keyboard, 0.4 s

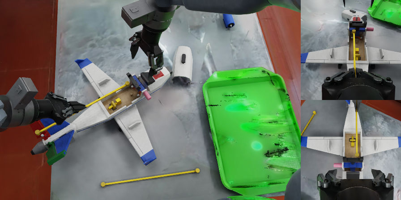R -26 708 420, -21 97 -14, -57 0 82, 83. L -199 758 316, 53 77 36, 57 0 -82, 5. Camera 900, 0 91 41, 100 0 0

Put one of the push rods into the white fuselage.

L> f6 x5
